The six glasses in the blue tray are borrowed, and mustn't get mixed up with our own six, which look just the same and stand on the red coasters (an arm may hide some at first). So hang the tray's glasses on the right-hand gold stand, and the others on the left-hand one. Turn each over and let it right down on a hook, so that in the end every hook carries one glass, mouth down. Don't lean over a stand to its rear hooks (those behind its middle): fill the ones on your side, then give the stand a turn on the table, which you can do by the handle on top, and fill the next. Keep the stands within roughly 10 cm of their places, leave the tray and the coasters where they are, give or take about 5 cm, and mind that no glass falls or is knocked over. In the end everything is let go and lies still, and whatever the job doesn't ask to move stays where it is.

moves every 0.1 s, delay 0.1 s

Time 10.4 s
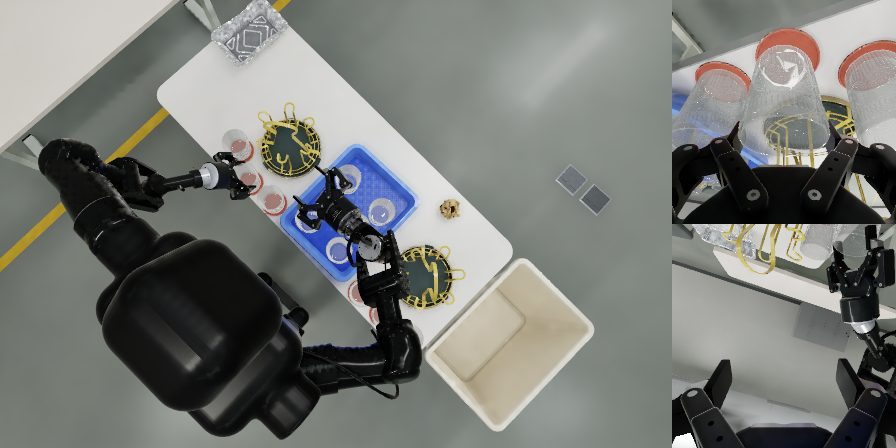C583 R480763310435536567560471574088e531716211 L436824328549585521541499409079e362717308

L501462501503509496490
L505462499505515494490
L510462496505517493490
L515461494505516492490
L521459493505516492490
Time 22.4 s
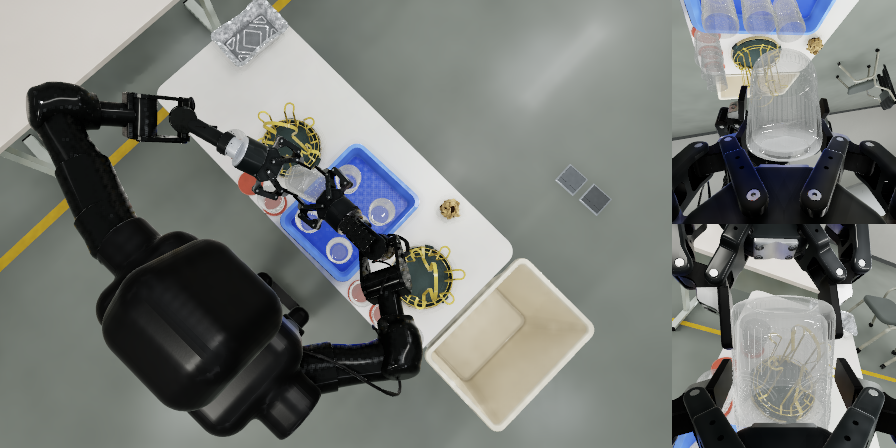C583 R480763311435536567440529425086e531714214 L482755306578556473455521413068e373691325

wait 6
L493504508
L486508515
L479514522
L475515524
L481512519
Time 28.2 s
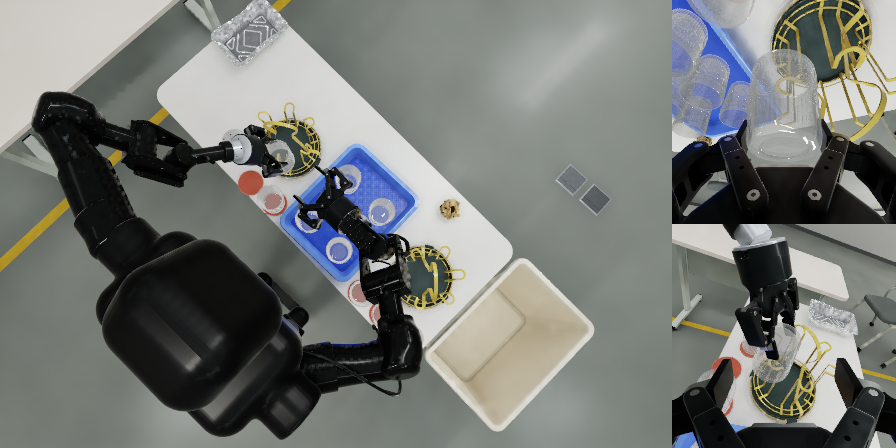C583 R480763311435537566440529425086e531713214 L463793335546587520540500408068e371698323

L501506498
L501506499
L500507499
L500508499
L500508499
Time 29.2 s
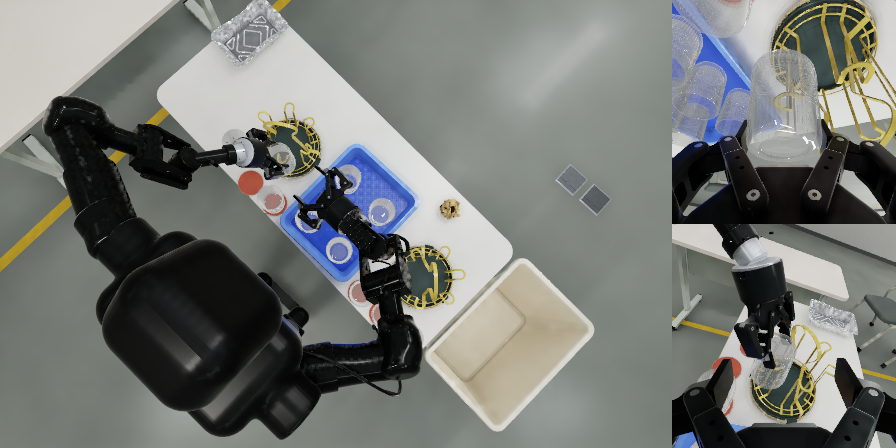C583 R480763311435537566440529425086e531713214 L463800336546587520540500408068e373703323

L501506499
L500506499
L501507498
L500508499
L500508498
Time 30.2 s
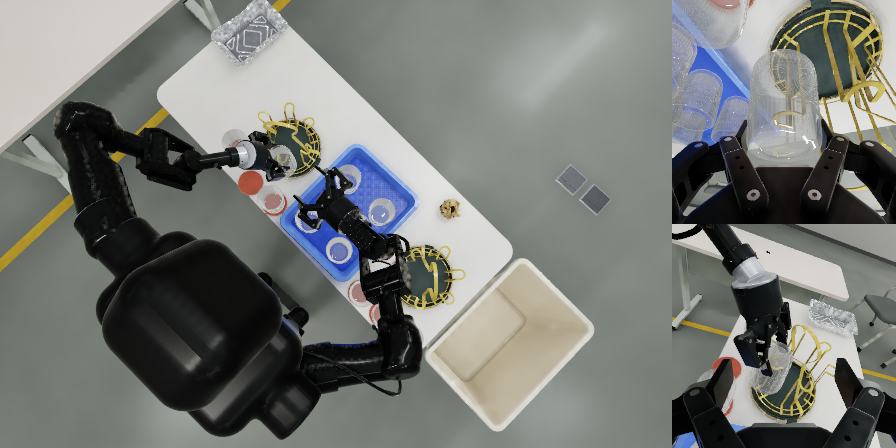C583 R480763311435537566440529425086e531713214 L463806336546587520540500408068e375708323

L500506498
L501506498
L501507498
L500508498
L500508498
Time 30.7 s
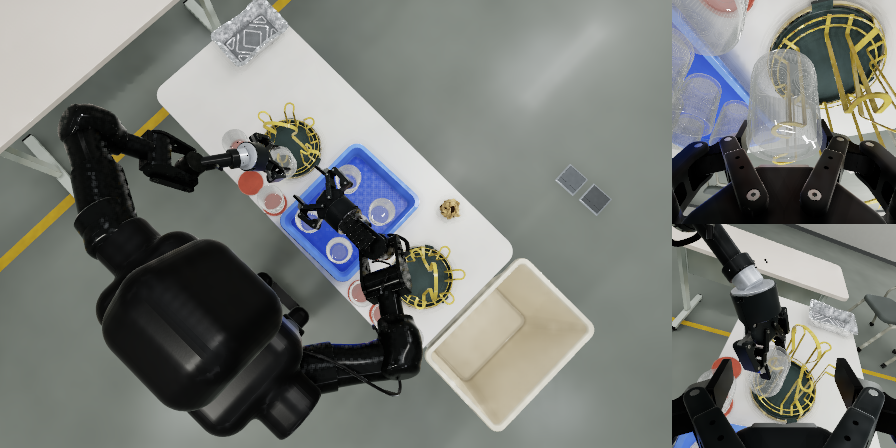C583 R480763311435537566440529425086e531713214 L463810336546587520540500408068e376710322

L500507498
L501507498
L501507498
L500508498
L499510498
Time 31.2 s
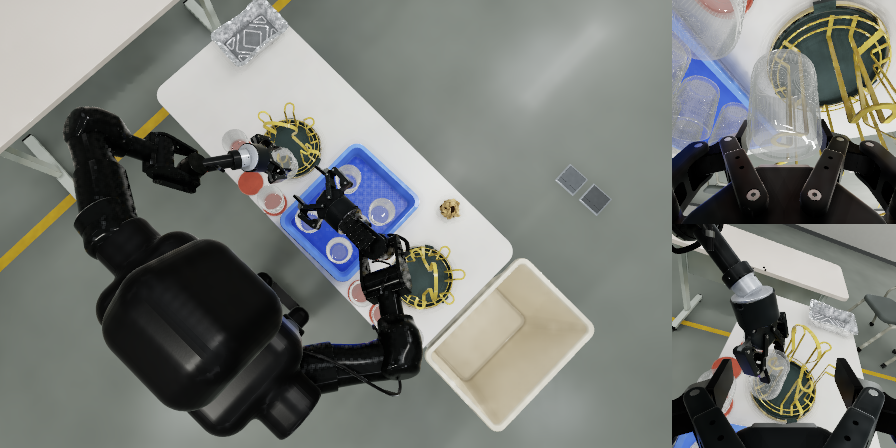C583 R480763311435537566440529425086e531713214 L464812336547586520540500408068e377712322

L500500500500500500490
L500500500500500500490
hold
hold
hold
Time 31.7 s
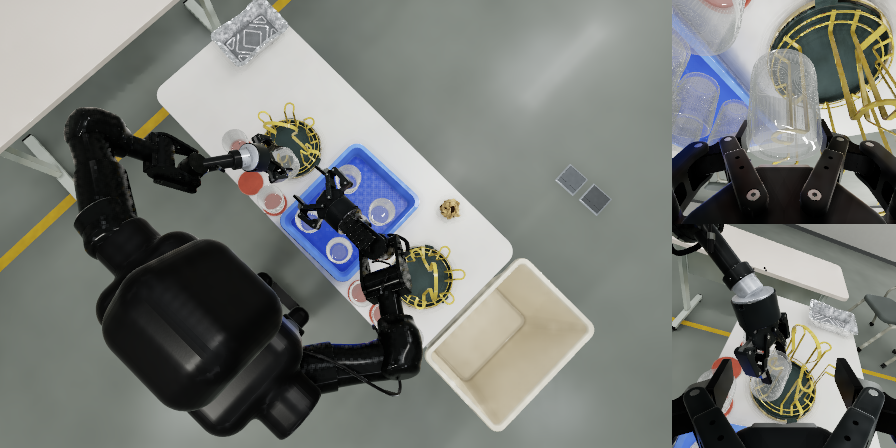C583 R480763311435537566440529425086e531713214 L464812336548585520540500408068e378713322

hold
L501500500500500500514
L500500500500500500511
L500500500500500500508
hold
hold
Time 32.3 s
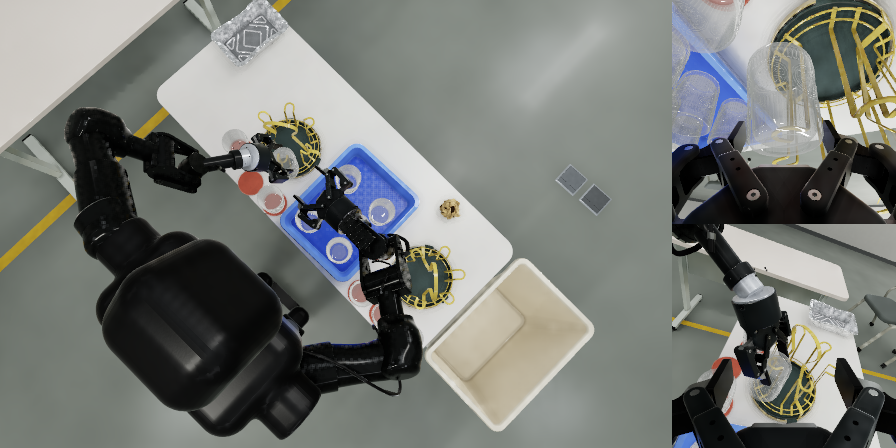C583 R480763311435537566440529425086e531713214 L465811337548585521540500408078e377712322

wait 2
L495491498
L490482496
L482475497501499499500
L476471498502498499500
L468484505502497499500
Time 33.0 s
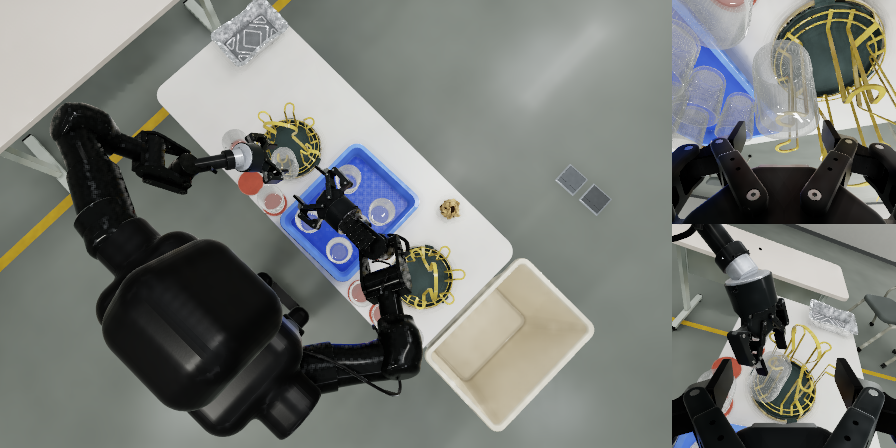C583 R480763311435537566440529425086e531713214 L461803335550584521540499408078e373707322

L464499512502496498500
L462507513501496499500
L464510513501497499500
L465513515501497500500
L465515515501497500500
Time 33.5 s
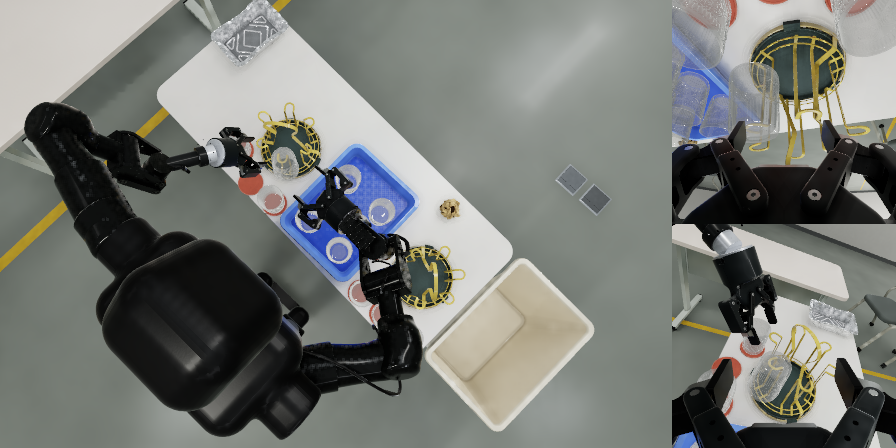C583 R480763311435537566440529425086e531713214 L445803340552581526545500411078e366701319

L479509509
L479511507500498501500
L476513510499497500500
L470516512499497501500
L474514509499497501500
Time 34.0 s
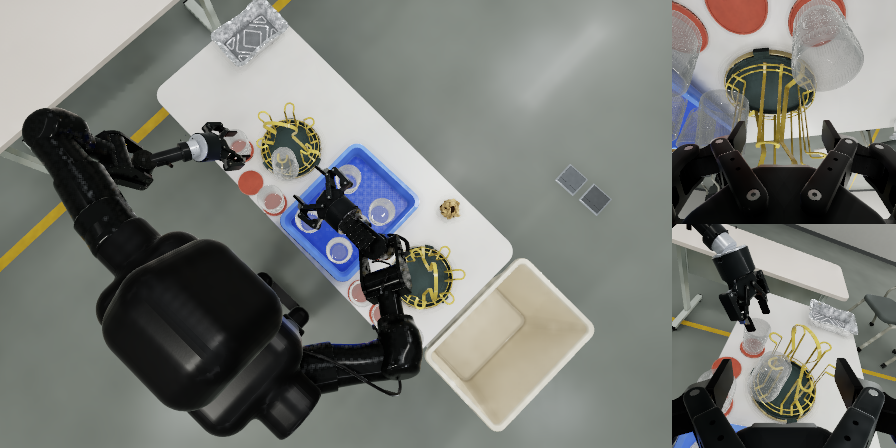C583 R480763311435537566440529425086e531713214 L432808347551581529550501413078e365703317

L478513507499497501500
L483511505499498501500
L487508504499498501500e494505493
L492505503e494504493
L491509499498498502500
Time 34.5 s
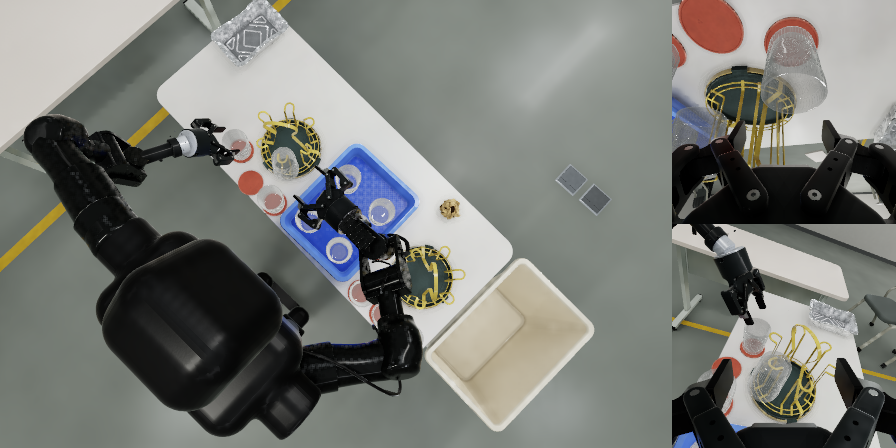C583 R480763311435537566440529425086e531713214 L424813351548582531553501415078e364706315

L495509500498498502500
L499506503
L500506503499499501500
L500507503499498501500
L500506503499498501500
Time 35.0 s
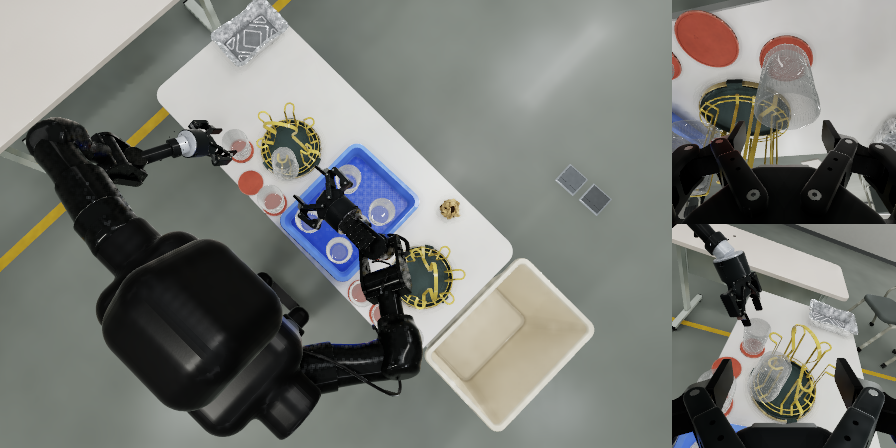C583 R480763311435537566440529425086e531713214 L421817352545584530556500417078e363707314

L500504502
hold
hold
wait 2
L504507502500500500509
L508514505500500500509
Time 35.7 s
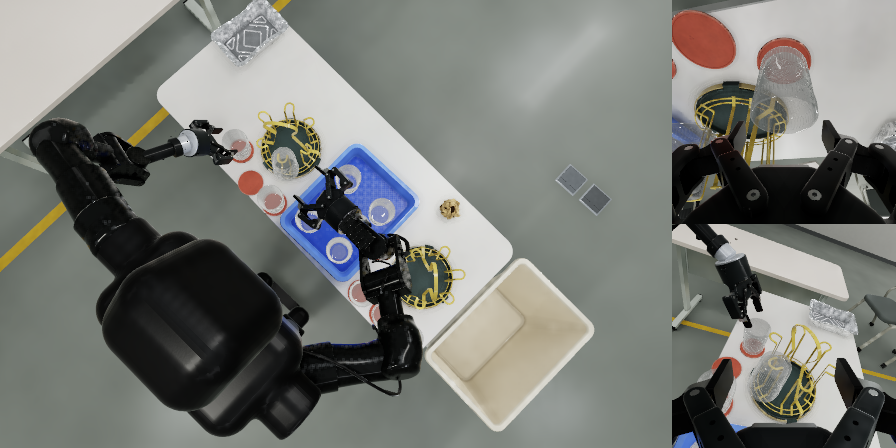C583 R480763311435537566440529425086e531713214 L421819353544585530557500418080e364709314

L507510503500500500506
L507509502
L506510504
L507510503
L505506502
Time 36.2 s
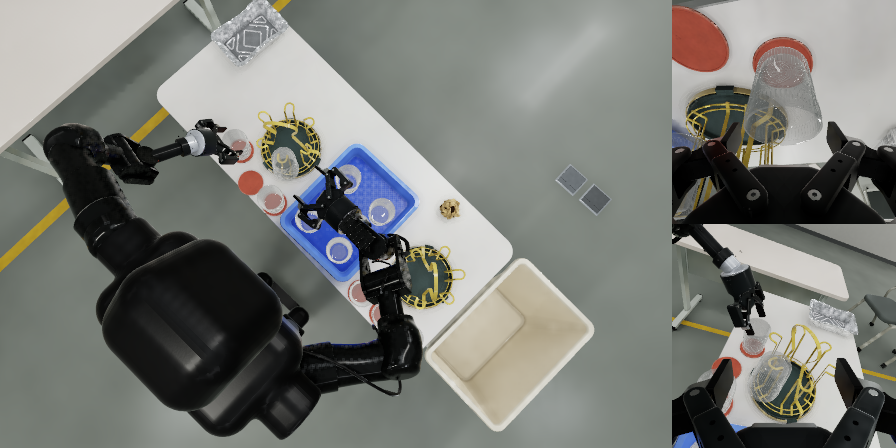C583 R480763311435537566440529425086e531713214 L424824355543585530557501418086e367714314

L504505501
L503506502
L504506502
L504506501
L504506502
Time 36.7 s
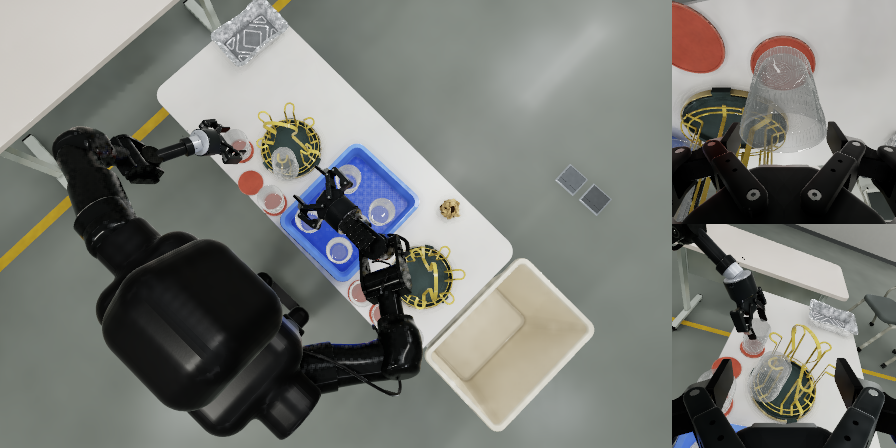C583 R480763311435537566440529425086e531713214 L425827356543585530557501418086e369718313

L503505501
L503502500
L501501500
hold
hold
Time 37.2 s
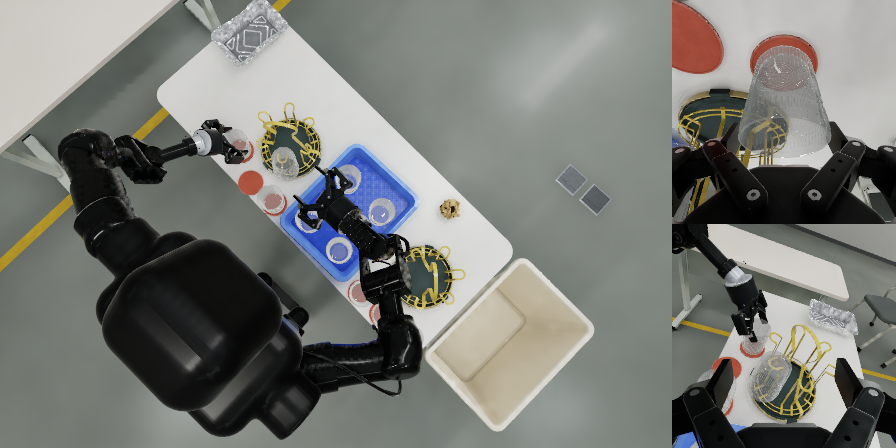C583 R480763311435537566440529425086e531713214 L426829356543585530557500418086e371720313

hold
hold
L501500500500500500473
L501500500500500500473
L500500500500500500481
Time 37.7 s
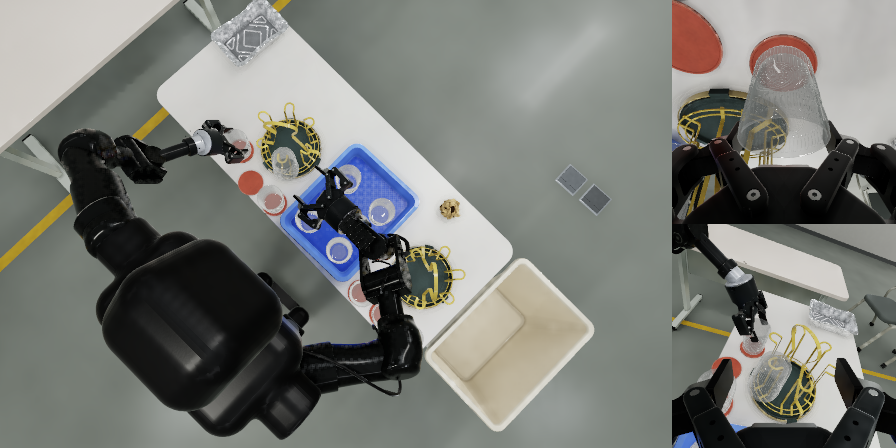C583 R480763311435537566440529425086e531713214 L426829356543585530557500418080e370719313

L500500500500500500481
L500500499500500500481
L500489499
L500478500
L497466503501501500490
L497460503503503501490
L500456492506508502490
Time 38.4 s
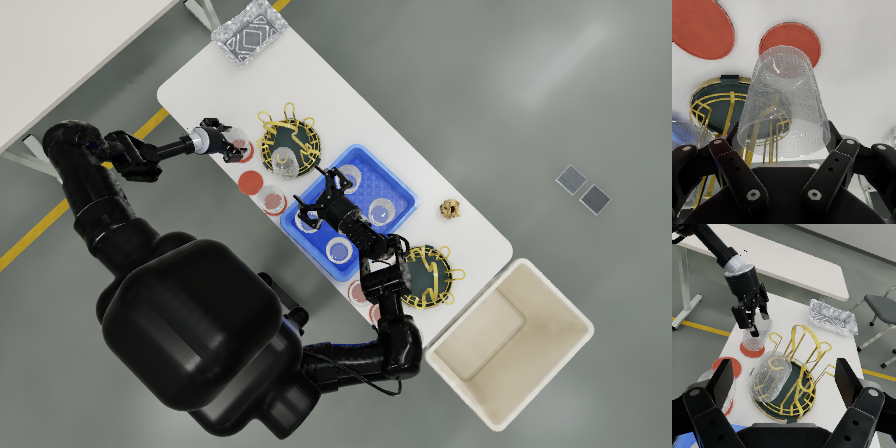C583 R480763311435537566440529425086e531713214 L427818355544585530555500417080e366709315

L502455480508512502490
L507458470507512501490
L509462465507512501490
L515464463506513500490
L518465465506513499490
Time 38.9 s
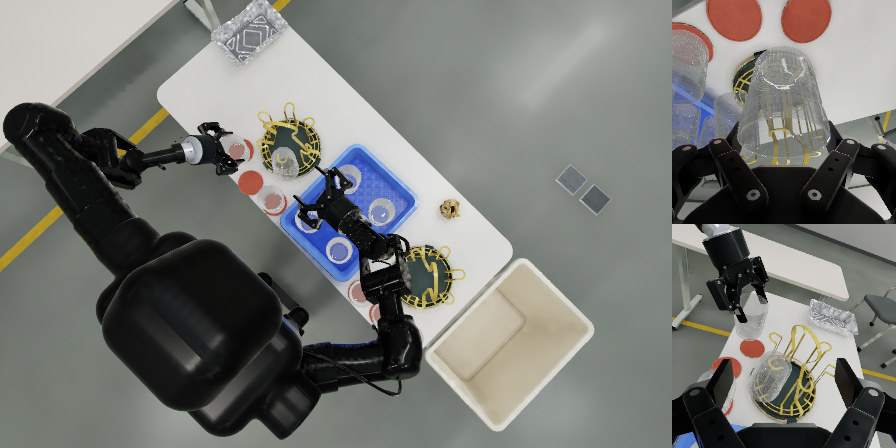C583 R480763311435537566440529425086e531713214 L432799340549582530537511408080e362694317

L524464471506515497490
L529464475504517497490
L532465484504517495490
L535465490504517493490
L534470494502517493490
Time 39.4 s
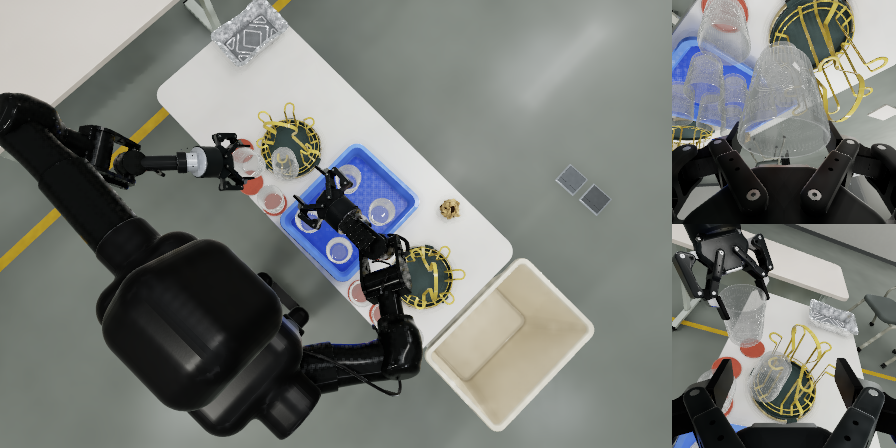C583 R480763311435537566440529425086e531713214 L447782326562576519509517402080e361685317

L534471496501517492490
L532474498501517491490
L531476497500517490490
L530479494499516490490
L529480492499516490490
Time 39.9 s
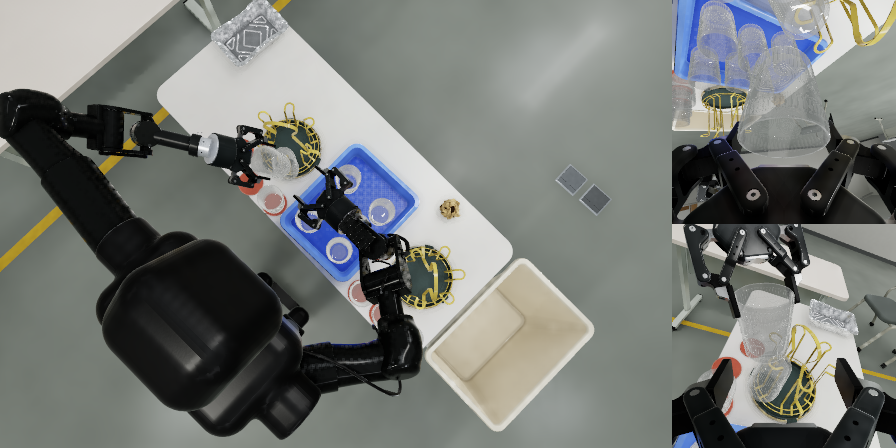C583 R480763311435537566440529425086e531713214 L463769322575566497480517403080e364686319

L527482488499516490490
L526484487499516490490
L525485482498513493490
L524485482499508495490
L516489486500505496490
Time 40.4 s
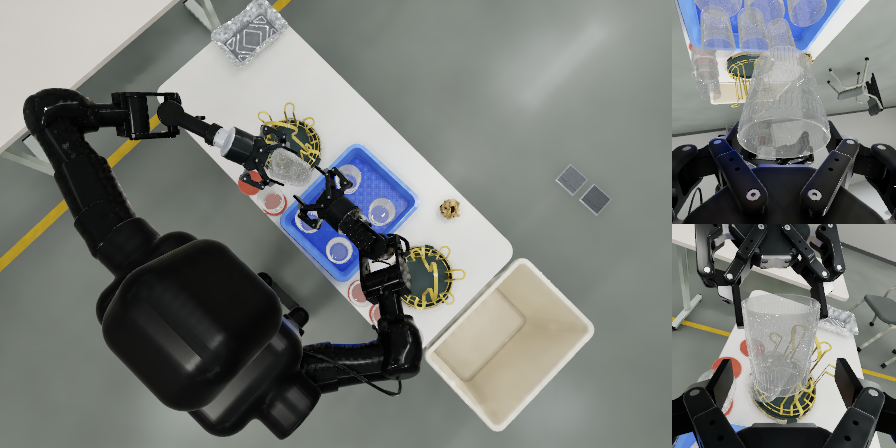C583 R480763311435537566440529425086e531713214 L475762315580555475459519411080e370695323

L513492488
L512492488
L511491489
L509493491
L506495495
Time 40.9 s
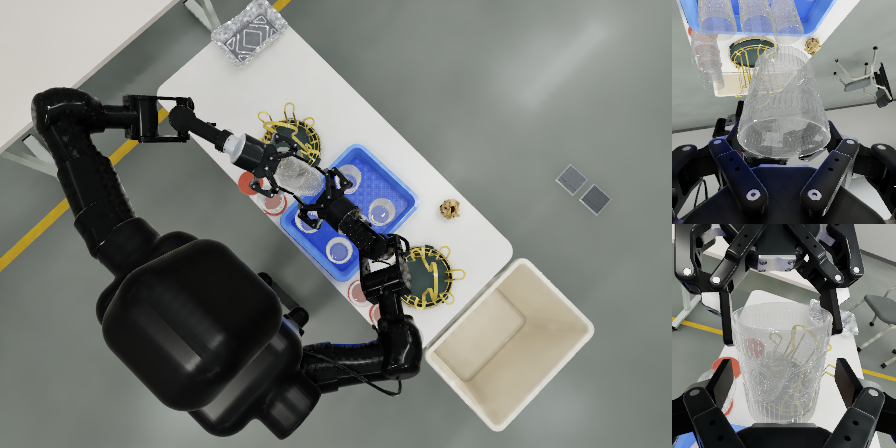C583 R480763311435537566440529425086e531713214 L481758309580553473457520412080e372696324

L505495496
L505496496
L506495495e504495503
L506495495e505495504
L508492496
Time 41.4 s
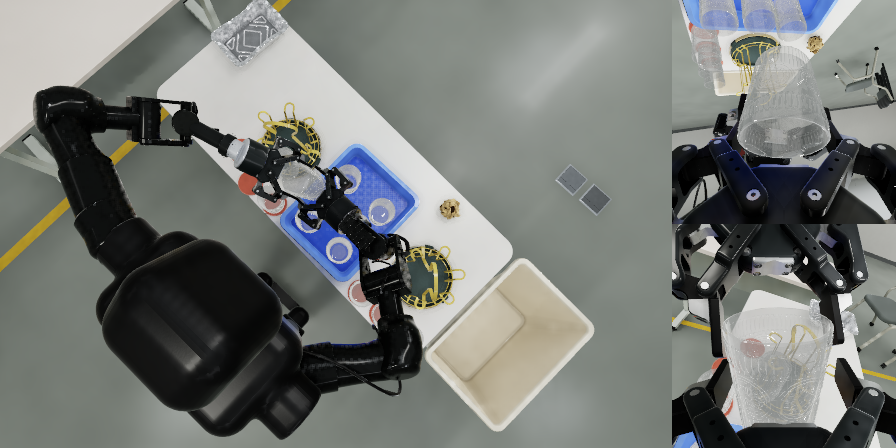C583 R480763311435537566440529425086e531713214 L484757306580553472456520412080e373695325

L505495498
L502498498
hold
hold
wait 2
R500500500500500500468
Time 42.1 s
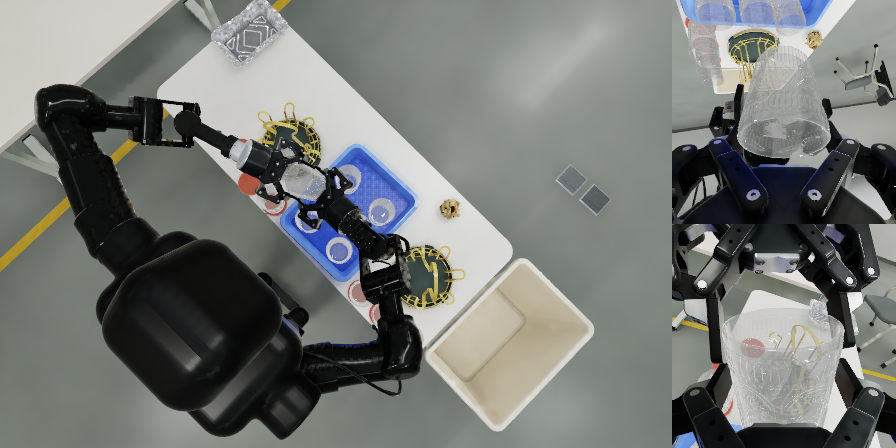C583 R480763311435537566440529425086e531713214 L485756305580553472457520412080e374695325

R500500500500500500468
R500500500500500500479
R500500500501500500482
R500500500501500500482
R500500500500500500482
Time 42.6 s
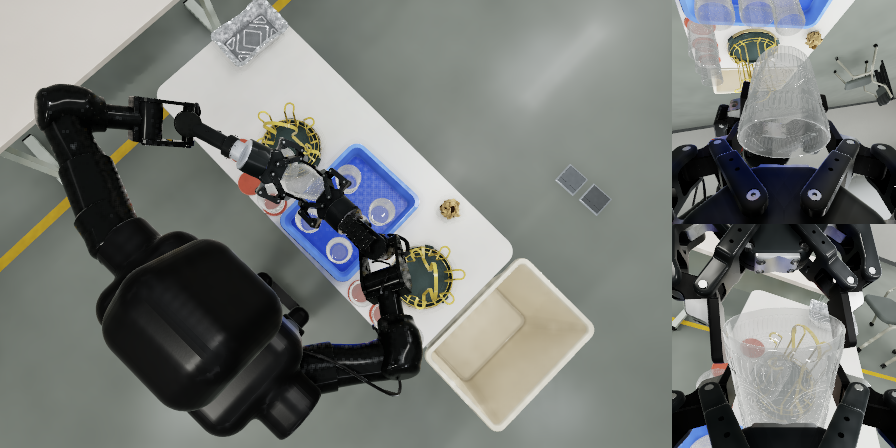C583 R480763311435536566440529425073e531714214 L485756305580553473457520412080e374695325

hold
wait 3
L500500500500500500514
L500500500500500500508
L500500500500500500506
L499502502
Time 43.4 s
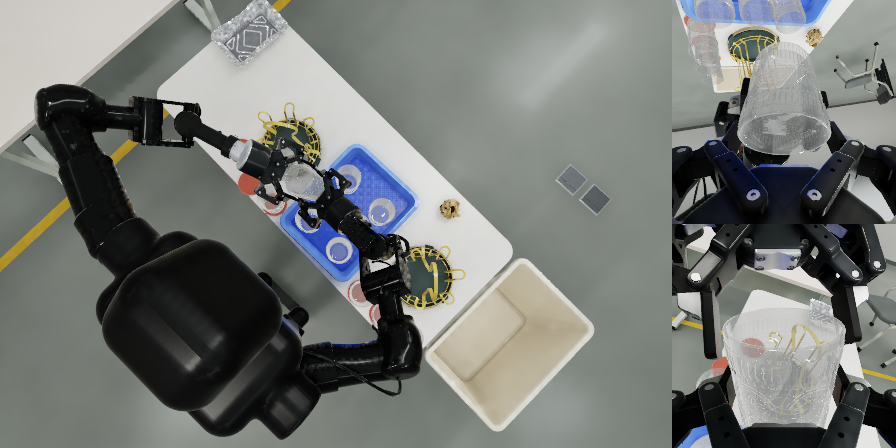C583 R480763311435537566440529425073e531714214 L485756305581552472456520412086e374694325

L499501501
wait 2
L489494505
L479487508
L477486510501499501500
L478488509501499503500
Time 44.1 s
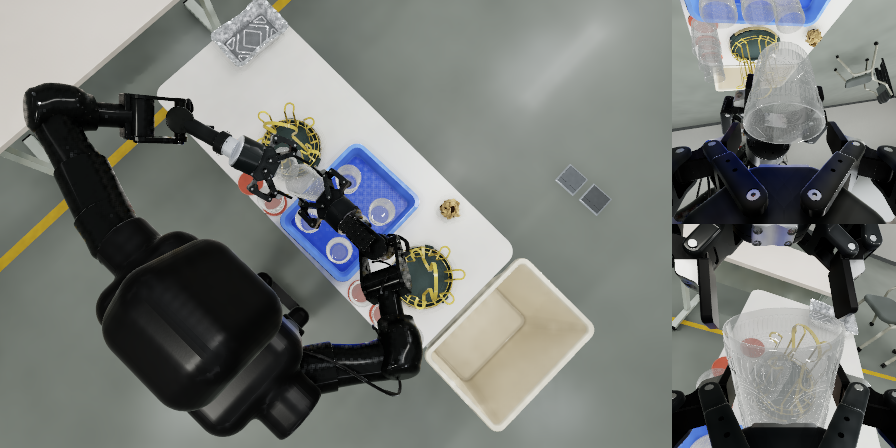C583 R480763311435537566440529425073e531714214 L480752307580552472456520412086e371690324

L478487508501499503500
L478486509
L487492506
L495499503
hold
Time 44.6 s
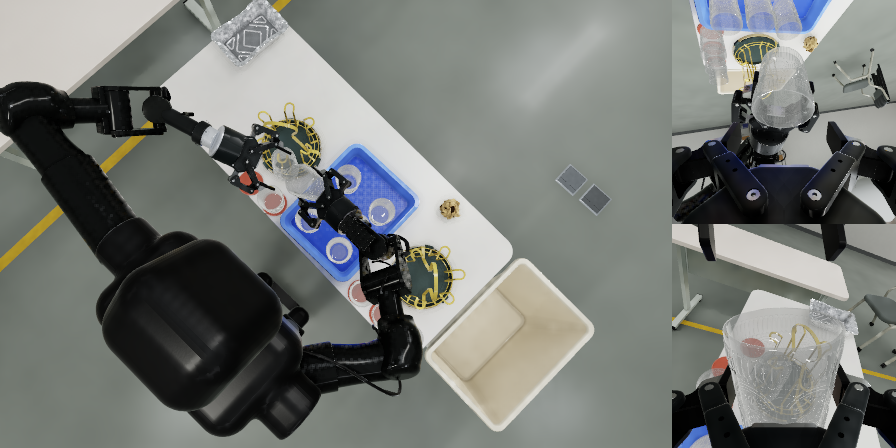C583 R480763311435537566440529425073e531714214 L472747310579555474457520412086e366682320

hold
R500500500486508515490
R500500500471517530490
R500501499466519534490
R499499499467518535490
R500499499468518535490
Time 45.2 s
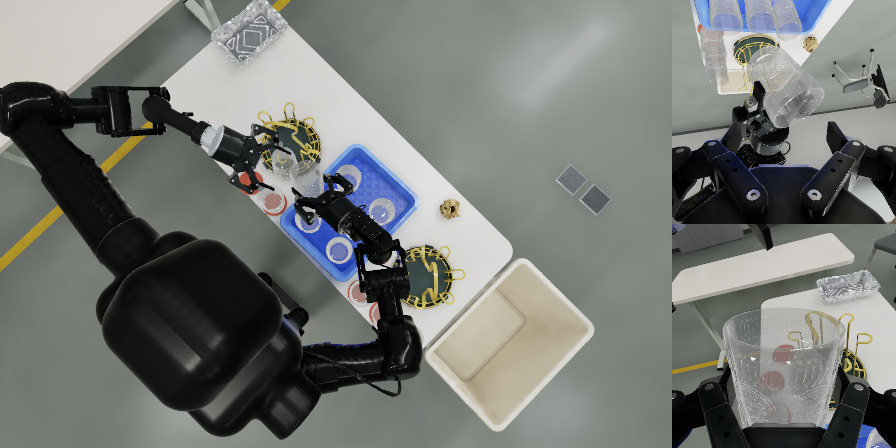C583 R480764311435537567424471442073e531714213 L472747310579555474457520412086e366682320

R500500500467518534490
R500500500467518534490
R500499499468519534490
R499500498467518534490
R499500498467518534490
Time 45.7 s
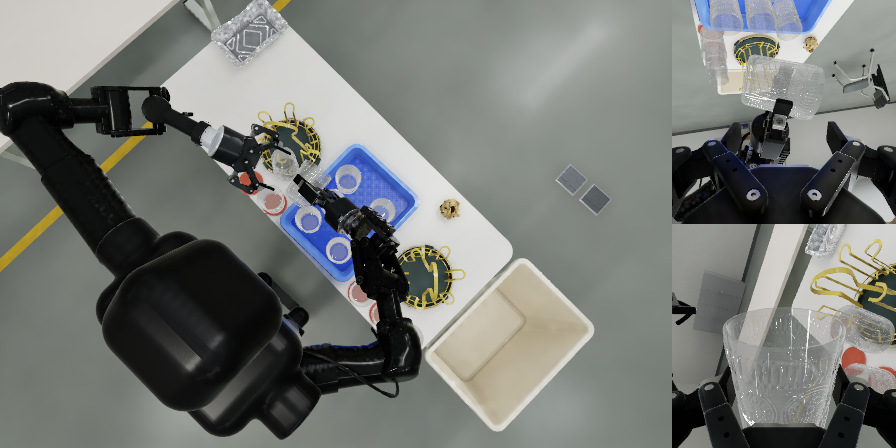C583 R480764311435537567456410507073e531716212 L472747310579555474457520412086e366682320

R500499500468518534490
R499499499467518534490
R499500498467518534490
R499500498467518535490
R500500498467518535490
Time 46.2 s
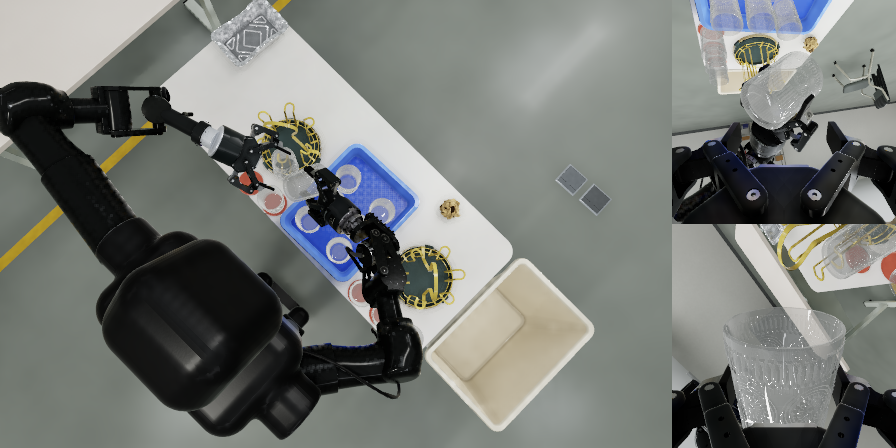C583 R480763310435536567528429565073e531715212 L472747310579555474457520412086e366682320

R500500499467518534490
R500500499482510519490
R499498500497501504490
R500497500
R500497501
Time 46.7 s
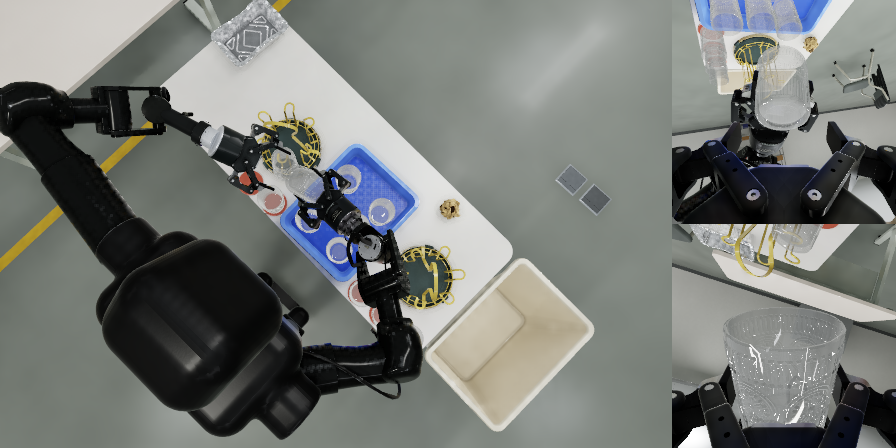C583 R480764310435537566560471575073e531714212 L472747310579555474457520412086e366682320

R500497501
R500497501
hold
hold
hold
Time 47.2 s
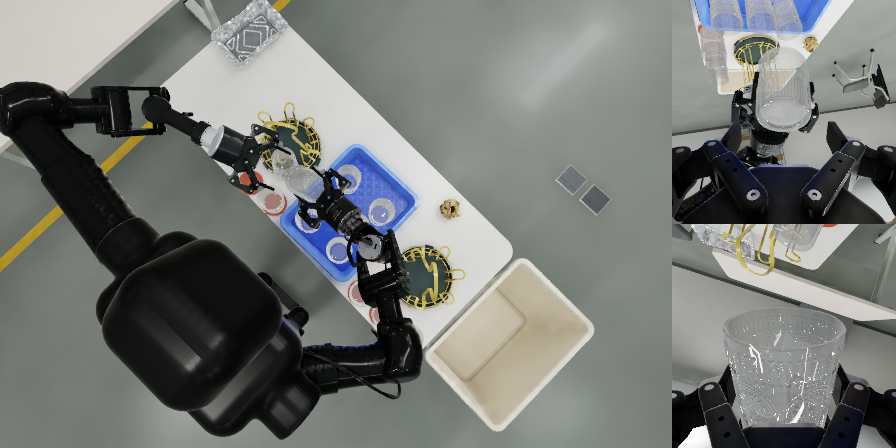C583 R480763310435536566560471575073e531714212 L472747310579555474457520412086e366682321

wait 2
L509506497
L515511494
L514508494
L512507496
L512508497
L511507496
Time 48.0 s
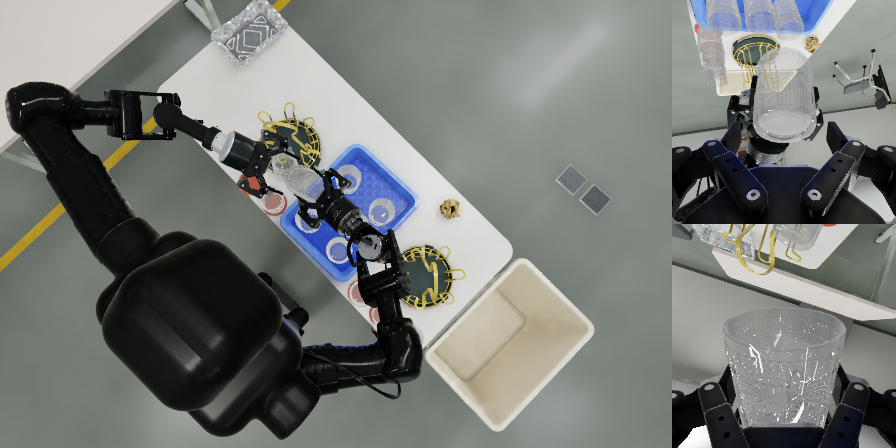C583 R480763310435536566560471575073e531714212 L477751308579555474457520412086e368686323

L509505497
L506503499
L505503499
L506504499
L507505499
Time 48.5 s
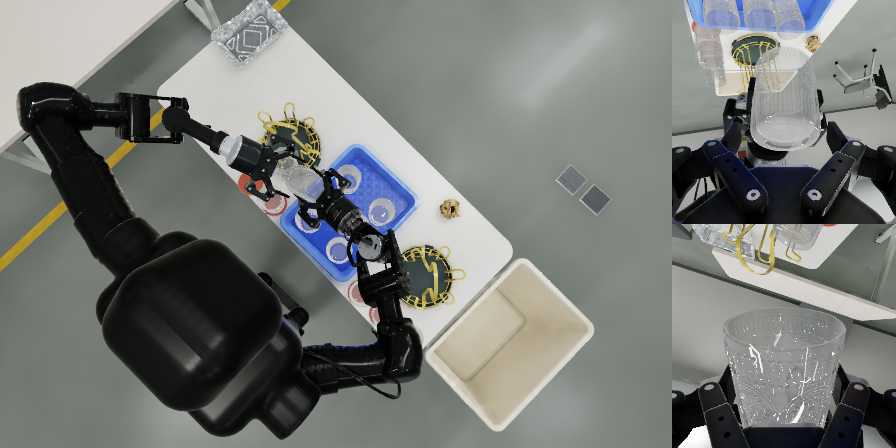C583 R480763310435536566560471575073e531714212 L480753307579555473457520412086e370689324

L507504499
L506503499e506500503
L503501499e504498503
L504497501
L502499501
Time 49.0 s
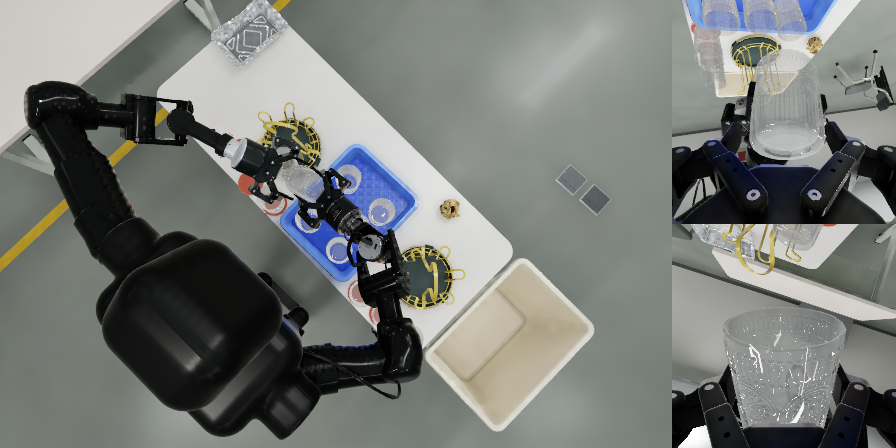C583 R480763310435536566560471575073e531714212 L482755306579555473457520412086e372690325

hold
hold
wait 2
L501500501501500501468
L501499501501500501468
L500499500500500500479
